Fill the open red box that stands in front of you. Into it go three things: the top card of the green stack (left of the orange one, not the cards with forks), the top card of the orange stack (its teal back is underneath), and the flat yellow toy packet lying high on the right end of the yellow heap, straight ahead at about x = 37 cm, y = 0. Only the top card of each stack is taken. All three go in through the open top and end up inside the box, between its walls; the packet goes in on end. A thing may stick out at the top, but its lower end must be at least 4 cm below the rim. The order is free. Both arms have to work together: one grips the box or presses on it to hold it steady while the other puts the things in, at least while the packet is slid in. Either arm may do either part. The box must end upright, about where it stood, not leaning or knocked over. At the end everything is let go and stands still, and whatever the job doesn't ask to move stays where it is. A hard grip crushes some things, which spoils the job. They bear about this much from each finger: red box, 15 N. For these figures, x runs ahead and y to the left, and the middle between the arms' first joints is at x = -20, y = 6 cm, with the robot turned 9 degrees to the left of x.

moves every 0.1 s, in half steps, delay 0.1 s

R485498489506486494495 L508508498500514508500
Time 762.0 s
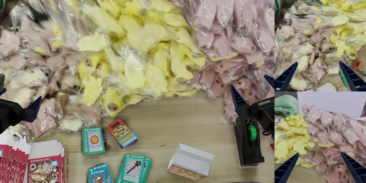C565 R579665335470528591595501531101e576659210 L422669326518561577597500477101e425657220

R467496478513474489495 L516516495501528516500
R465502472513470487491e552480471 L518522493499532520493e447474479
R463502470513470487493e551478475 L518524493499530520493e437468479
R466504468513470485490 L518526491499532522492
R463502470515470485494 L520526491497532520500
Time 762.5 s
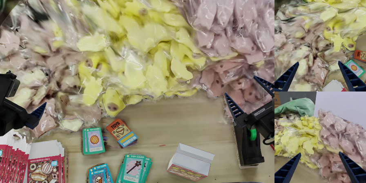C565 R570663329452521585585486551090e584655207 L427672325527563572588515454094e416653218

R463500472515470485491 L518522493499532520494e456470500
R463498472513470487494 L520520495499532520500e452466502
R463496474515468487491e527490511 L518526491499532522494
R463496474515468487494e525492515 L520524493499532520500
R463498472515468485491 L520520495499532520494
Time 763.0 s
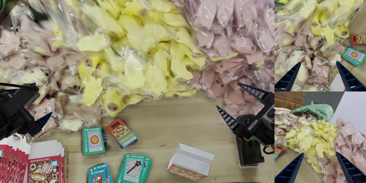C565 R561663322432517572565468569076e589654208 L432678324535570563566529431085e407646219

R461496474515470485493 L518518495499532520500e469470518
R461496474515470487490 L520520495499532520494e467468518
R461496472515468487494 L518522495501532522500
R463496474515468487491 L520520495501532520494
R461494474515468485494 L518518495499532520500
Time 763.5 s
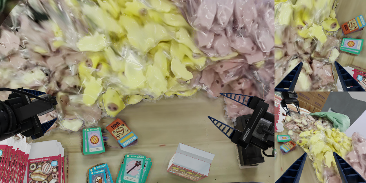C565 R551662315417519553539451578062e593652213 L437683322538576552537539416076e402641224

R461494474515468485491e541478522 L518520495499532520494e480472529
R461494472517468487494e547472522 L520520497501532520500e480472529
R463500470515468485490 L518520495499534520494
R461500470515468485493 L518518495499534520500
R461496472517468485491 L518518497501532520495
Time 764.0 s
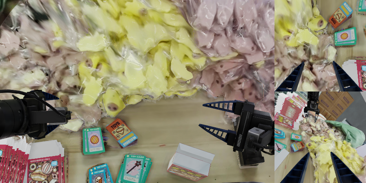C565 R541661307408524531509436577049e601648220 L443688321538583541503543410068e399636231

R461496472517468485494e538468534 L518520497501532522500
R461494472515468485491e546460536 L518520495499532522495e494476536
R463498470515468485494 L518518497501532520500e492472538
R461496472517468485491 L516518497501532520495
R461496472517468485493e524468547 L518520495501532522500
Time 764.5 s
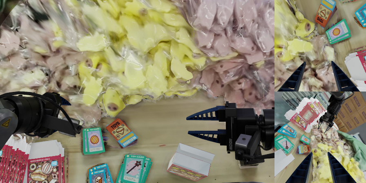C565 R532660300406534509480427565035e608642229 L448693319532590531469541414061e398632239

R461494472517466485490e527460551 L518520497501532522495
R463498470515466485494 L520520497499532520500e506480538
R477496483509480490500 L518518497499532520495e506476540
R492498496504494496500e517474513 L514516497501534522500
Re524470505 L514518497501532522495
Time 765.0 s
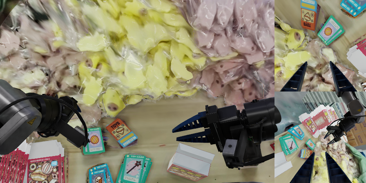C565 R524659295410543492459423550025e611636238 L452698318523595523439532428053e401629248

R502504496 L516518497501532520500
L514518499501532520495e512480537
L512518499499532520500e512476539
Re514480505 L516528497501532520500
Re516476505 L524538495501532520500
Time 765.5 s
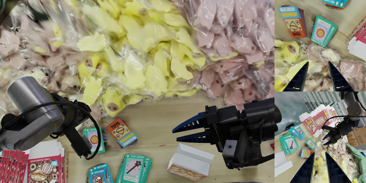C565 R524659294410543492459423549025e614633239 L456703317511598518416519450047e405626256

L524544491499528518495
L516540495499522514495e525496527
L512536495499518512500e519490525
L504518500500510508500
Re512482505 L506514500502510506500
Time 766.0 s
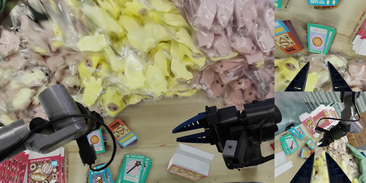C565 R524659294410544492459424549025e615630239 L461713315502599516405507468043e411627262

Re510482505 L504516500502510506500
L506520496500510506500
L504514500500508506500e509490516
L504510502500506504500e507486516
L500508502502504504500
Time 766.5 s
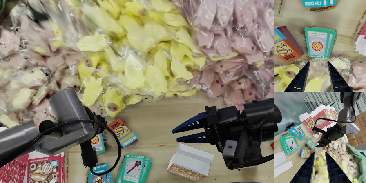C565 R525659294410544492458424549025e616629240 L462717315499599517403503476042e414628264

L500510500500504504500
L504510498500506504500
L502508500
Re506490504 L500506502e502492508
Re506490504 Le500490508
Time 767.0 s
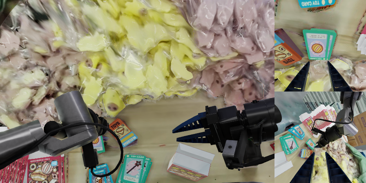C565 R524659294410543492459423549025e617628240 L463719314497599517402500479042e416628266

L496498502
L496498502
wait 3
L500504500
L500508498
L502512498
